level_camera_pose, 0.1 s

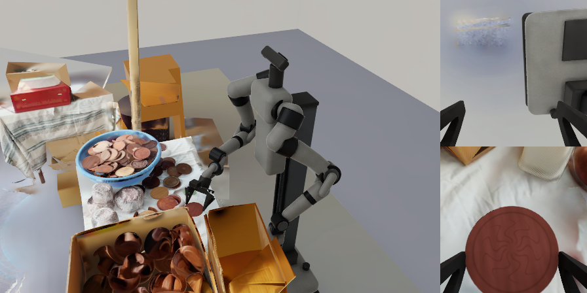R -111 1204 1289, -35 70 -62, -88 -2 48, 86. L 232 1423 1148, -9 100 -2, -24 0 97, 89. Base. Camera 1256, 0 56 83, 100 0 0
R472801572465570438412498548086 L558856537491600498476500597089 B500500500

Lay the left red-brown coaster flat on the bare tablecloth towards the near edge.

R476803574468571437410499544080
